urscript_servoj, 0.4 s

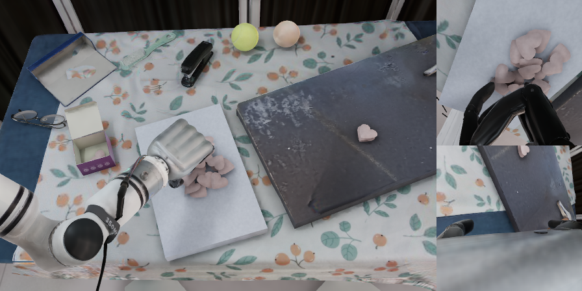R joints 0 -68 2 -91 -86 87 -6, 323 -417 141, 51 44 -74, 85 -9 53, 97, tips -17 71 142, -22 155 140, -27 82 85, -45 82 84, -55 84 62. L joints -54 -84 0 -114 38 66 72, 362 135 62, -11 -19 -98, 78 -63 3, 44, tips 30 90 121, 48 127 134, 39 81 78, 58 80 75, 65 81 53. Camera 21 16 740, 50 8 -86, 4 -100 -7
servoj([0.0041, -1.1830, 0.0346, -1.5803, -1.4991, 1.5228, -0.1118]) # right
rq_move(0) # right
set_thumb([-0.017, 0.071, 0.142]) # right
set_index([-0.022, 0.155, 0.140]) # right
set_middle([-0.027, 0.082, 0.085]) # right
set_ring([-0.045, 0.082, 0.084]) # right
set_little([-0.055, 0.084, 0.062]) # right
servoj([-0.9483, -1.4656, -0.0055, -1.9834, 0.6615, 1.1512, 1.2615]) # left
rq_move(137) # left
set_thumb([0.030, 0.090, 0.121]) # left
set_index([0.048, 0.127, 0.134]) # left
set_middle([0.039, 0.081, 0.078]) # left
set_ring([0.058, 0.080, 0.075]) # left
set_little([0.065, 0.081, 0.053]) # left

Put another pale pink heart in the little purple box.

rq_move(2) # right
servoj([-0.9158, -1.4750, -0.0010, -1.9732, 0.6893, 1.1457, 1.2312]) # left
rq_move(117) # left
set_index([0.048, 0.126, 0.134]) # left
